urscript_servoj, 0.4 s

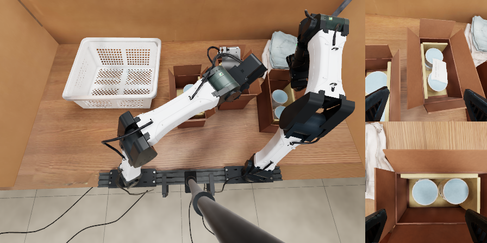R joints -17 112 115 -89 21 78, 339 -417 222, -5 -38 -93, -99 10 1, 90. L joints -58 113 114 -53 -31 -46, 335 -136 267, 71 -19 -67, -10 -98 17, 90. Camera -27 33 790, 34 -1 -94, -3 -100 0
servoj([-0.2999, 1.9463, 2.0086, -1.5604, 0.3721, 1.3527]) # right
rq_move(2) # right
servoj([-1.0166, 1.9689, 1.9887, -0.9199, -0.5371, -0.8078]) # left
rq_move(4) # left

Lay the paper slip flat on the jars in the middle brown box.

rq_move(0) # right
servoj([-1.0211, 1.9745, 1.9866, -0.9146, -0.5518, -0.8115]) # left
rq_move(0) # left
